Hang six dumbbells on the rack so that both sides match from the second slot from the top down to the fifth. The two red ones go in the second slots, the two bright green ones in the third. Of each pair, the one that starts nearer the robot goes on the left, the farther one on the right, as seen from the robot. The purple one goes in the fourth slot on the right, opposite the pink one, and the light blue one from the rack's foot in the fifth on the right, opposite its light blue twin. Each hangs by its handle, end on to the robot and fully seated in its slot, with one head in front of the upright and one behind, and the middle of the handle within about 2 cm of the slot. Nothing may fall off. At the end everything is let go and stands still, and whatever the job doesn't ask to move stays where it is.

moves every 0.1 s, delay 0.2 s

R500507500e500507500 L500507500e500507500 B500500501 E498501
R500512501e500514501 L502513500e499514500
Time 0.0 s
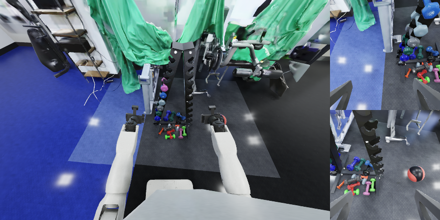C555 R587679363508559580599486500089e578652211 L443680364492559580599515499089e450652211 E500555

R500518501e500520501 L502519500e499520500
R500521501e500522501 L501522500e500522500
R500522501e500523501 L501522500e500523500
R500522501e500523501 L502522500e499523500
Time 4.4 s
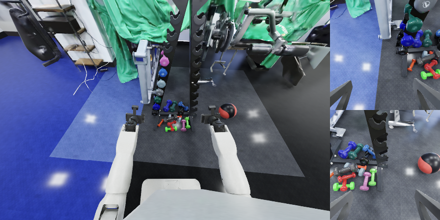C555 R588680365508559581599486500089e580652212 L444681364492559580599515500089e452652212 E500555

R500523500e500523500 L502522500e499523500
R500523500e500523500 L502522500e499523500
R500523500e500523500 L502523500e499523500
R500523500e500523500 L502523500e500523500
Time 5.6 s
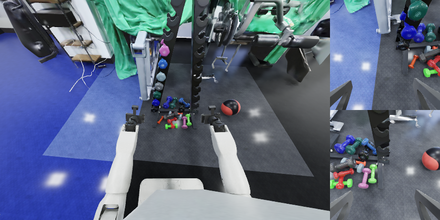C555 R585677363508559581599486500089e577648210 L441677362492559580599515500089e449648210 E500555

R500504500e500506500 L502504500e499506500
R500505500e500506500 L502504500e499506500
R500505500e500507500 L501504500e499507500
R500505500e500507500 L501505500e500507500
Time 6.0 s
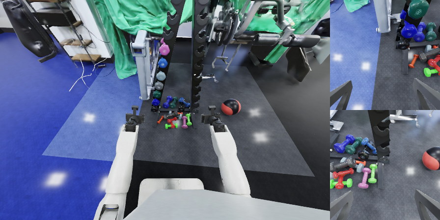C555 R587682362509559581599486500089e578654210 L443683363492559580599515499089e450654210 E500555

R500505500e500506500 L502504500e500506500
R500505500e500506500 L502503500e499506500
R500504500e500507500 L502503500e499507500
R500505500e500507500 L502505500e499507500
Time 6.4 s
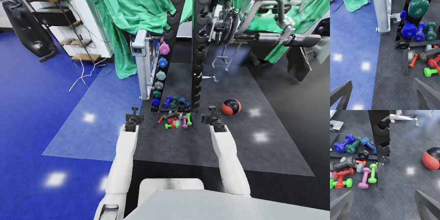C555 R587682362509559581599486500089e578654210 L443683363492559580599515499089e450654210 E500555

R500505500e500505500 L502505500e500505500
R500505500e500506500 L501504500e500506500
R500504501e500507501 L502503500e499506500
R500505500e500506500 L502504500e499506500
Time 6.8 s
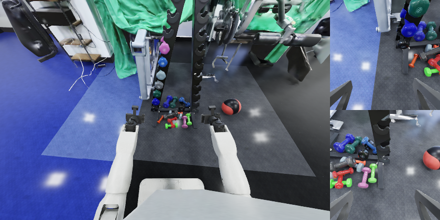C555 R588677366509559581599486499089e579649213 L444679367492559580599515499089e451649214 E500555

R500504500e500504500 L502503500e500504500
R500503500e500503500 L502502500e500503500
Re500503500 L502501500e499503500
Re500503500 Le499503500
Re500503500 Le499503500
L501502500
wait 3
R494507495500499499460 L501506493500503502460
R487513490499498499460 L502510487499505503460
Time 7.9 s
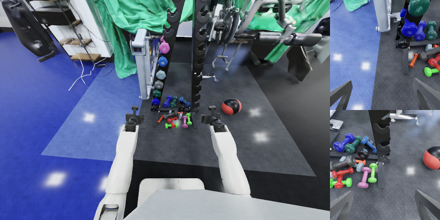C555 R589677366509559580599486499089e579649213 L444678367492559580599515499089e450649214 E500555

R476524481497491495464 L502515479498515509464
R470532475495485490484 L500521473497522515485
R468536471492479486500 L497522469496532521500e416480483
R474537470491476483500 L495522467495538526500e403470490
